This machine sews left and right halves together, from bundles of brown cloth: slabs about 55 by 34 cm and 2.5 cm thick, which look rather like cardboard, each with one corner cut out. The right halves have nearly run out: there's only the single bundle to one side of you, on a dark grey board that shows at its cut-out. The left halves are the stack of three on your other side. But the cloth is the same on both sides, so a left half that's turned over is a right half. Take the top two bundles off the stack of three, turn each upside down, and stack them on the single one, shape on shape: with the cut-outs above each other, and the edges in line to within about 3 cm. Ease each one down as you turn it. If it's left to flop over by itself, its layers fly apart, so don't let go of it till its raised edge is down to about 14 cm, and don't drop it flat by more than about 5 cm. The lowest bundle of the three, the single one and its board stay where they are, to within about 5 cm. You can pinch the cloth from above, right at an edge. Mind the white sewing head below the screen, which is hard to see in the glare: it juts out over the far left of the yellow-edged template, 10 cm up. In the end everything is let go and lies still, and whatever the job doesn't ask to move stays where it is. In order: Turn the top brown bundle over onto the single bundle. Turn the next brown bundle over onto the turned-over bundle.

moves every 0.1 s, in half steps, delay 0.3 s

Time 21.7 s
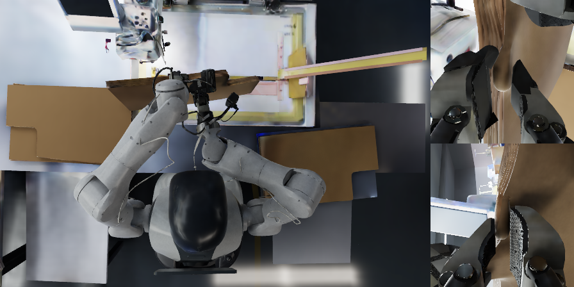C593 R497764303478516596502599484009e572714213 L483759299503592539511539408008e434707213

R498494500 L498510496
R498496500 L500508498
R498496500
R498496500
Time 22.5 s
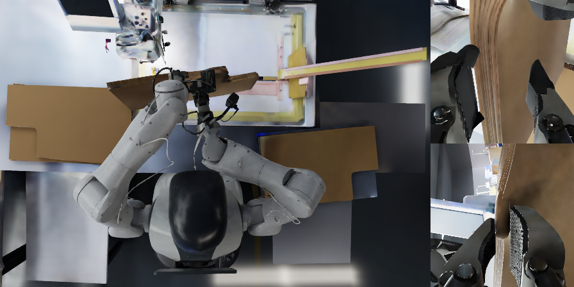C593 R498765303478517596503599483009e572714213 L483758299503592540511539409031e434707212

R528496494498502500491 L481474491
R548494492498506500491 L472486496
R573492488498508502491e564510473 L452496498500494496500
R589490485496508500491e581516464 L440498499499488492500
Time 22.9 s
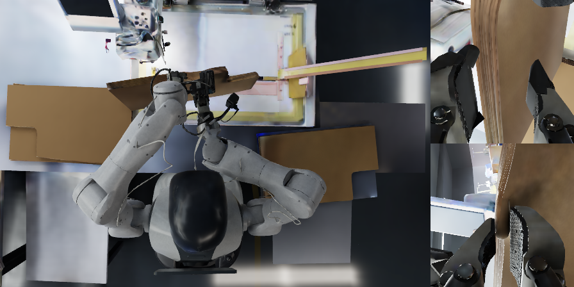C593 R498765302478517596503599483009e574714212 L482754297503592539511539409031e433707211

R613486481494512502491 L422498500501480486500
R627476476494512504492 L412500501500474480500
R648478470494510504492 L402504500502462474500
R664478467496510504492 L400510498504454470500
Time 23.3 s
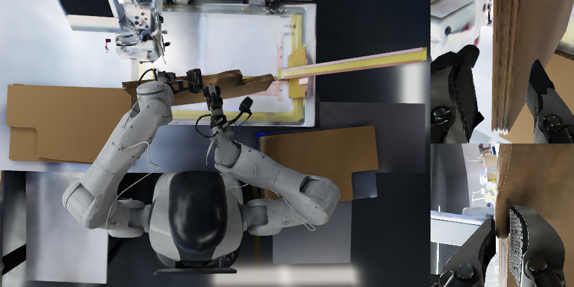C593 R512765299482520596504598480009e586717205 L472753297505592540518538409031e426706208

R674482462496508506492 L399520490506450469540e414518451
R675480460497506508492 L400528484508448471540e413524445
R674482462497504512492 L403540471508446477540
R666478463499500514492 L403546463507442481540
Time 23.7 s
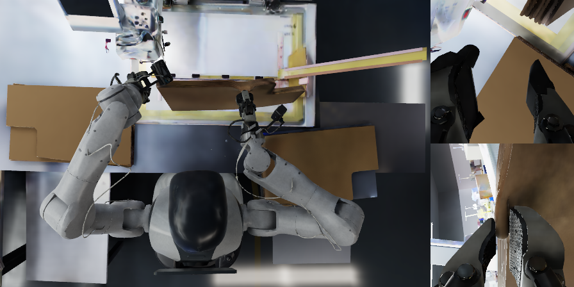C593 R543763293489526596505597474009e610730187 L452755297510589544551534421037e411708200

R686480462494496506492e462534324 L404554451503442486540
R733484458490500505492e442508324 L405558445499440488531
R753484456487506507492e450506371 L407562435497438488516
R732488460482506505492e469498436 L406562431497438490505e458536445
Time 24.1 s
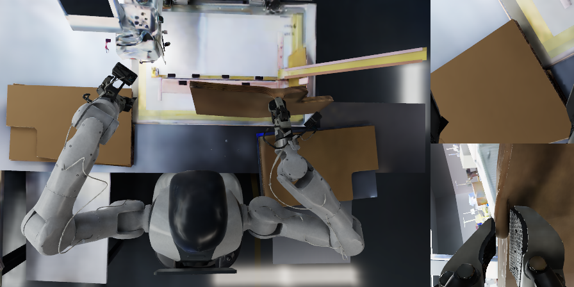C593 R569762287488530595504595470009e624757167 L432763292503585552584527452096e397712188

R675494476480502504492 L406562429499438490500e456540447
R625506488478494504492 L410562429501438488500
R592518499482492503492 L408562429501438490500
R574524502486494501492e498458530 L408562429499438490500
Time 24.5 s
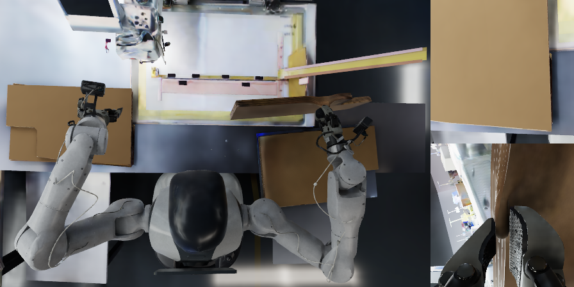C593 R610761280486541590504591459009e618757148 L411776279485586549598519496119e390717176

R548526502490494501492e492454521 L416564428497436488500
R540530501490498499492 L424564430499436486500
R520518498 L438564431499438484500
R510516495 L451564432499438484500e555454480
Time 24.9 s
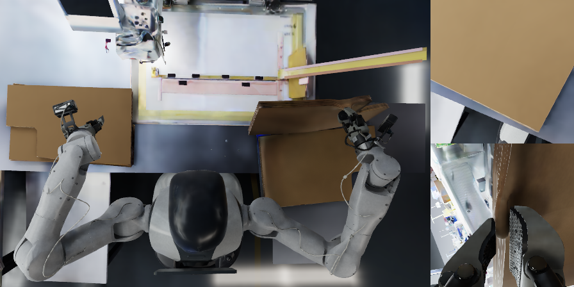C593 R628765279481552583507586449009e619753153 L392788265470587539590512542119e386723167

R508516469e478480476 L460560429499434486500e582428492
R508510445e467474456 L466564422499432488500
R515508409 L478562425499434488500
R517508384 L493556432501438486500e543466513
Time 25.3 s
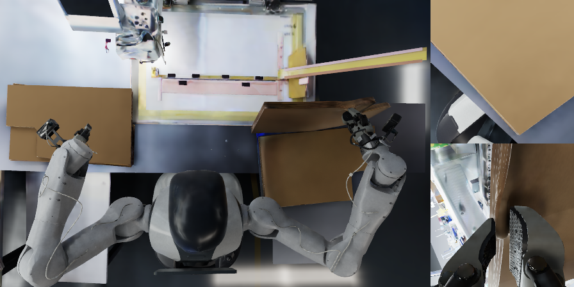C593 R632767278479553582507585447009e617750153 L381801252467591525563502577119e389722162

R519518362 L496542448501450490500e554460522
R519528352 L494534452500460494500
R520540348494504502492 L495526466500472496500
R518550350494504502492 L498518476502480496500e546470529
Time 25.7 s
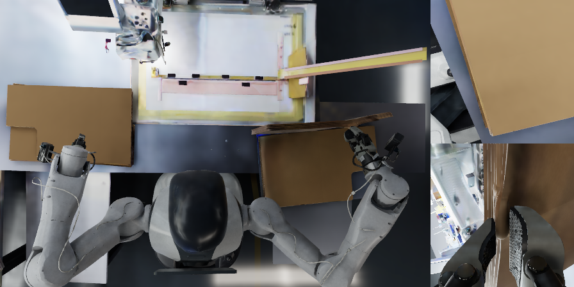C593 R634767260479553582509585447009e608747140 L378812240468594512522496597119e399713163

R515562356496504504492 L499508488500490498500e550470530
R513572361 L495504488
R510584369 L500502496
R510592375498500504492 Le527486516
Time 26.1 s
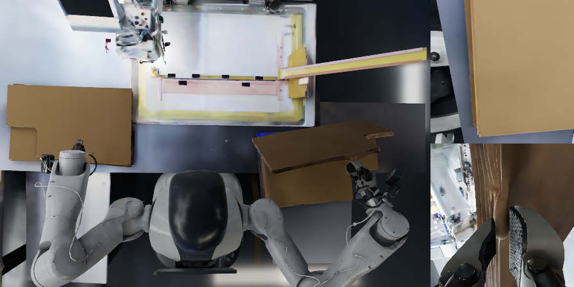C593 R638774229481555581509584446009e593750125 L377816234470595507504494600119e407708167

R509602387 Le534484521
R508606397 L496500494
R507618409
R506626417500502504492
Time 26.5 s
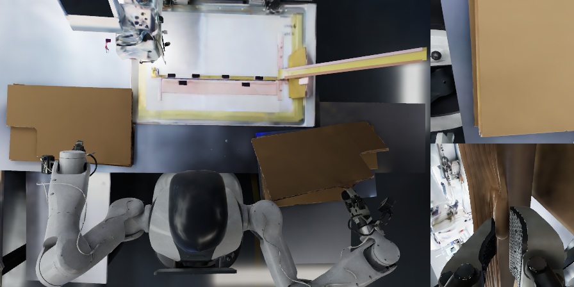C593 R641791203480557580509582444009e583758117 L377817234470595506503494600119e411706170

R503626436e504530496 Le530488520
R504622448e512526501 Le534486523
R503608466 L498500496
R502594478
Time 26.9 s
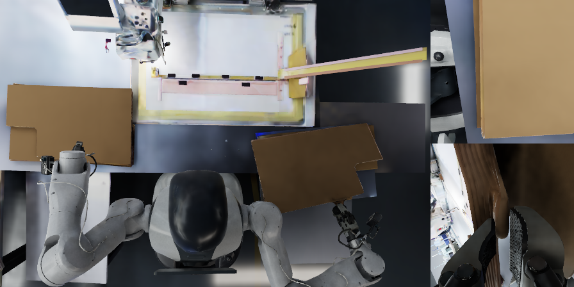C593 R643816184480557580509582444009e581767114 L377817233470595506503495600119e413705171

R501570490
R502552496e519502509
R502528500e519484509 Le521492514
R500514500 Le521492514
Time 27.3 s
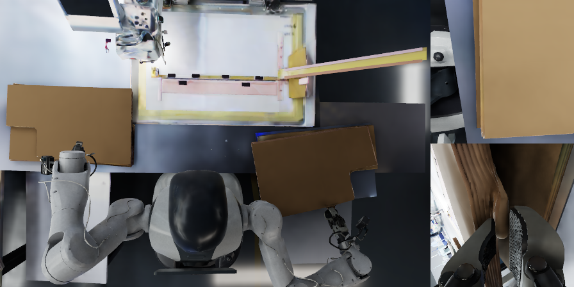C593 R644837176480557580508582443009e583773114 L377817233470595506503495600119e416704174

hold
hold
hold
hold
